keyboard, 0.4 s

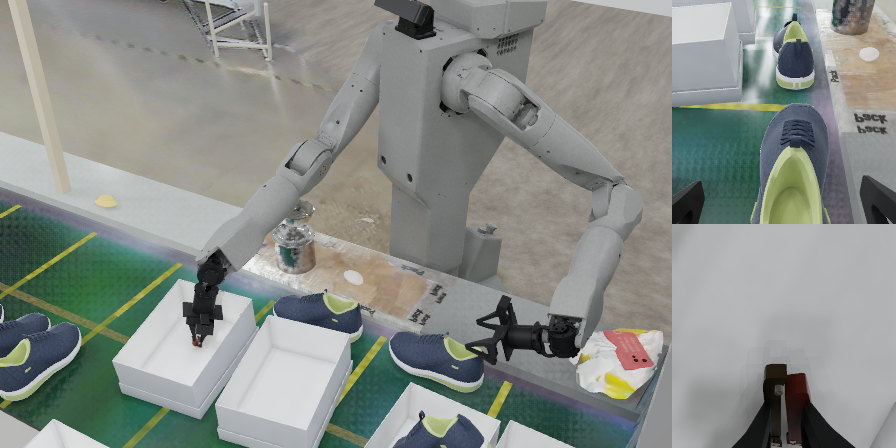R -364 1332 1412, -22 96 -19, -95 -25 -16, 16. L 336 1210 1298, -85 32 43, 45 0 89, 89. Camera 1351, 0 56 83, 100 0 0

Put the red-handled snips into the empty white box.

R> f2 w1 z28
